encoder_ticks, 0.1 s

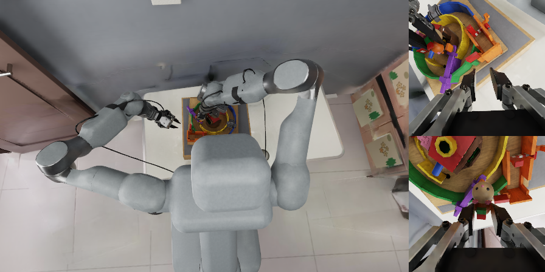R joints 57 82 -108 101 -62 31 1, 420 62 215, 8 28 -96, -94 33 2, 27. L joints -20 -21 72 -104 -18 -17 57, 379 171 212, -4 -56 -83, -79 53 -32, 22. Camera -43 50 1316, 31 -1 -95, -5 -100 0
2700,2982,814,3199,1340,2402,2055,27,1816,1814,2865,866,1847,1857,2692,22

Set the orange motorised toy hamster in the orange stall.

2691,3002,837,3220,1329,2405,2018,0,1819,1823,2867,862,1846,1855,2690,23
